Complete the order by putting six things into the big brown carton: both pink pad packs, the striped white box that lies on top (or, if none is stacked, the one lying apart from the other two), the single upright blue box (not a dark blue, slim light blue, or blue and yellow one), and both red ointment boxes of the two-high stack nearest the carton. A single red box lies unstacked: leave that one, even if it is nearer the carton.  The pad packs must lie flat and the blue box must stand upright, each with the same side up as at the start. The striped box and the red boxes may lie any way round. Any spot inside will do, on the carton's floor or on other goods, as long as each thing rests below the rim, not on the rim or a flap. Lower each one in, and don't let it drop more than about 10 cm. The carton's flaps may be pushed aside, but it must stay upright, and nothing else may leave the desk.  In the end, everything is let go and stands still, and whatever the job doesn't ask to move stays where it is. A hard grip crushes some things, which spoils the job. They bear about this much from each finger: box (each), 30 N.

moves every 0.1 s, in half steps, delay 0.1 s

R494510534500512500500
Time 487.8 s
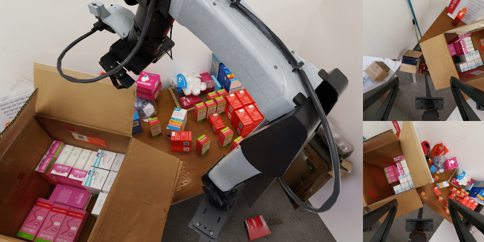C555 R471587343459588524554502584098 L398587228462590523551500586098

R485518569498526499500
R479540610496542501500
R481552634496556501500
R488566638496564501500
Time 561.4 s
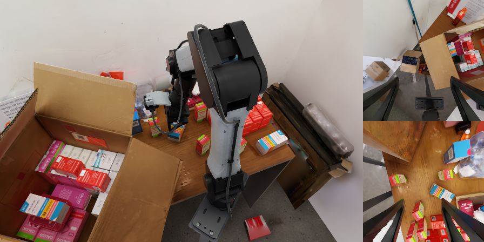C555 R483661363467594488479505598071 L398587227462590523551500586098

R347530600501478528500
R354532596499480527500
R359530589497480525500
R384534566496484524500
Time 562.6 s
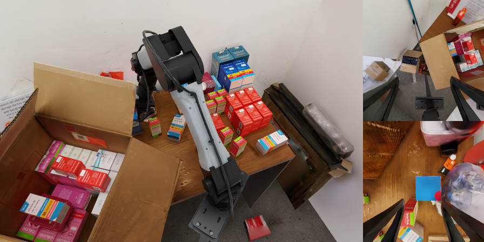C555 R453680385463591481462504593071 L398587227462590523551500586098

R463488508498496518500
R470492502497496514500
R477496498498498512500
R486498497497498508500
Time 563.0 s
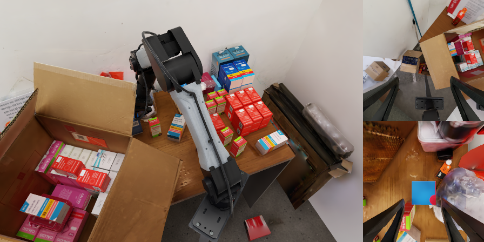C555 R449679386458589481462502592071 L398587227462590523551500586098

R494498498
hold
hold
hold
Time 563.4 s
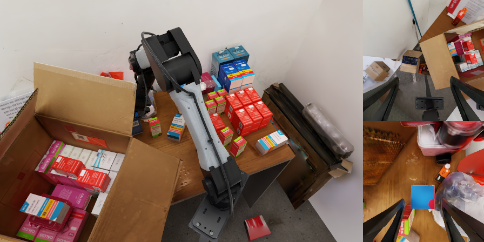C555 R448679386456587480461502592071 L398587227462590523551500586098

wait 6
R498516499497502501500
R494532498497502503500
R492546493494502506500
R486548491491504507500
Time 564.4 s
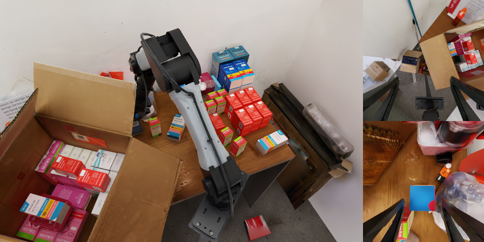C555 R447681386455587479461502592071 L398587227462590523551500586098

R489538490491504507500
R489530490491504507500
R490514492494504506500
R493504495494504504500
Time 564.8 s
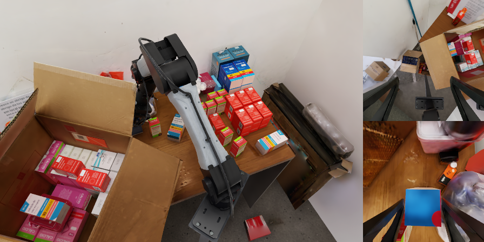C555 R446688385453585477461504592071 L398587227462590523551500586098

R494500498497504503500
R494498498
R496500499
R494500498
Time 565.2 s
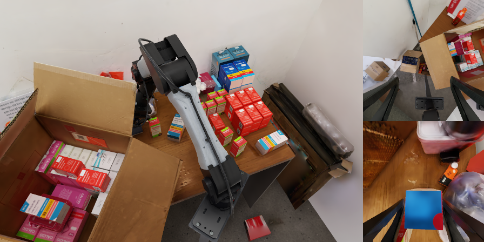C555 R446688385452585476461504592071 L398587227462590523551500586098

R497500497
hold
R499500496
hold
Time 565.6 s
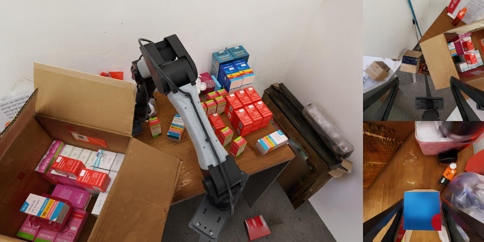C555 R445688385451584476463504593071 L398587227462590523551500586098

R501502496
R501502496
R501502496
R501502496498498499495
R501502496498498499495
R501502498500500500493
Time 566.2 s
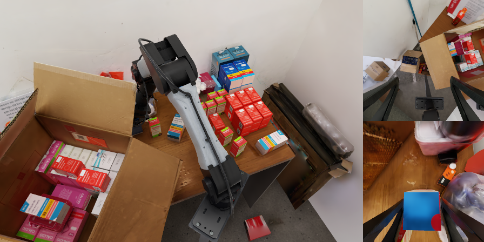C555 R445688385451584476463504593067 L398587227462590523551500586098

R501502498500500500493
R501502496498500499493
R501502496498500499493
R501502498500500500493
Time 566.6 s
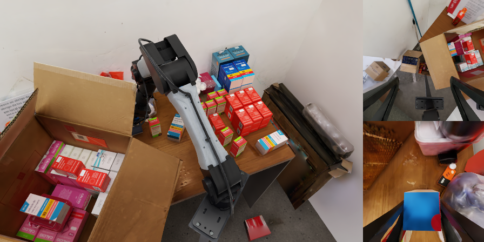C555 R445688385451584476463504593055 L398587227462590523551500586098

R501502498500500500493
R503502497498500499493
R501502496500500500495
R501502498500500500495
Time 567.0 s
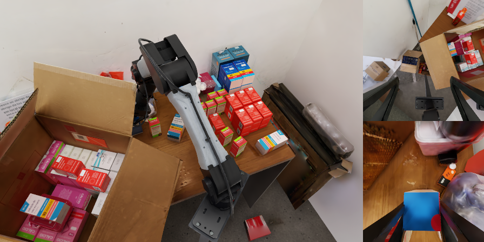C555 R445688385451584476463504593052 L398587227462590523551500586098

R503502497498500499506
R503502497
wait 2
R499486504502500501500
R497470508506500502500
R495432507506500502500
R496394505508500503500
R494344511511500506500
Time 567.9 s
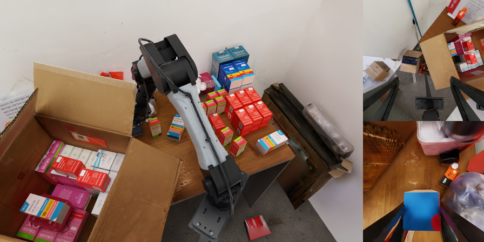C555 R447688383452584474463508592052 L398587227462590523551500586098

R488302528518502509500
R508292524522514510500
R529300521522528510500
R563322504518546509500
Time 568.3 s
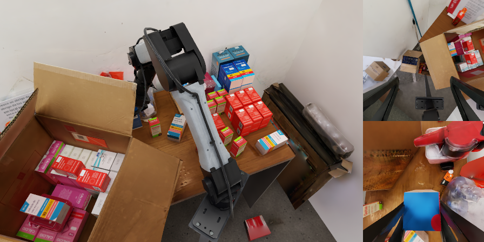C555 R448662380451584476465506594052 L398587227462590523551500586098

R594346494513560505500
R610364489510568502500
R613370488510572502500
R612370483510572502500
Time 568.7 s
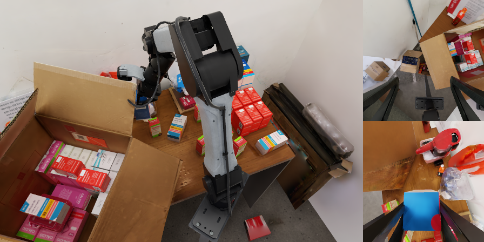C555 R462645375446584491490505599052 L398587227462590523551500586098

R615372482511574500500
R613374475509574499500
R612378466507576498500
R594384453507578498500
